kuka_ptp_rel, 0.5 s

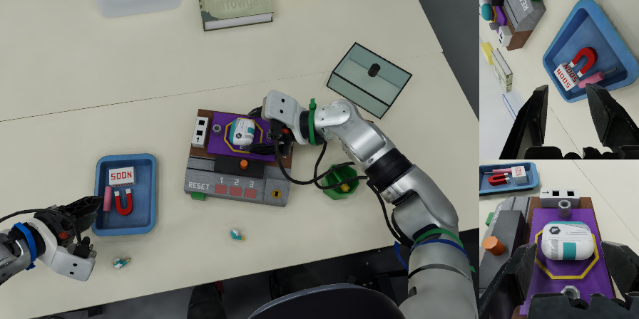R joints -53 -39 35 22 30 21 49, 375 -46 74, 32 79 -53, 93 -37 1, 62. L joints -38 82 -36 35 39 -71 -4, 291 249 86, 45 -57 -68, -36 58 -73, 34. Camera 104 41 686, 34 -8 -94, -23 -97 0

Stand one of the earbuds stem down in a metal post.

R: PTP_REL {A1 26.30, A2 -14.39, A3 -18.44, A4 -19.58, A5 15.66, A6 -4.92, A7 -3.48}
R: GRIP(61.7)
L: PTP_REL {A1 24.98, A2 3.58, A3 -0.73, A4 -6.71, A5 -38.48, A6 14.89, A7 -0.38}
L: GRIP(35.5)
